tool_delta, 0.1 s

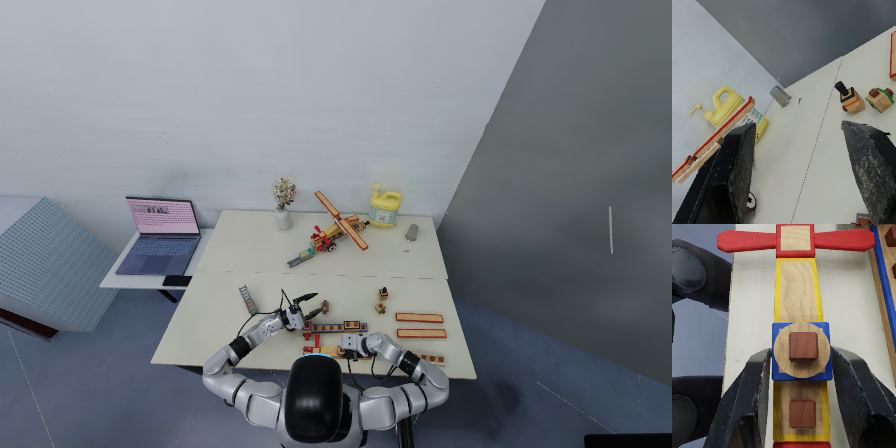R 23 1007 247, -70 72 2, 3 0 100, 31. L -70 856 367, 89 0 46, 34 68 -65, 50. Camera 1066, 0 76 65, 100 1 0

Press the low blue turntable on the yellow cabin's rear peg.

R500500500500500500469 L500500500500500500501
